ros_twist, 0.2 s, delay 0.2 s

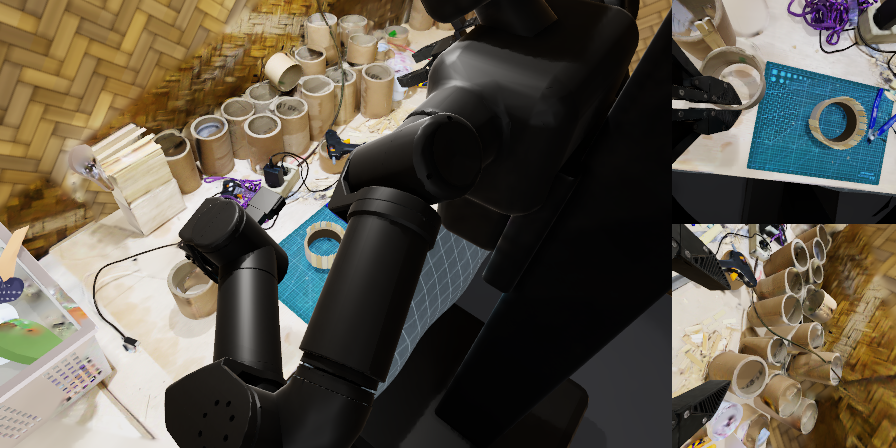R 373 -326 205, 77 23 -60, 29 -96 0, 108. L 238 297 94, 3 -25 -97, -99 -14 1, 8. Camera -167 540 865, 41 -47 -79, -75 -66 0

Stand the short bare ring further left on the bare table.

right_twist: {linear: {x: 0.000, y: 0.000, z: 0.000}, angular: {x: 0.00, y: 0.00, z: 0.00}}
right_gripper: {position: 0.108}
left_twist: {linear: {x: 0.000, y: 0.264, z: -0.010}, angular: {x: 0.00, y: 0.00, z: 0.00}}
left_gripper: {position: 0.000}
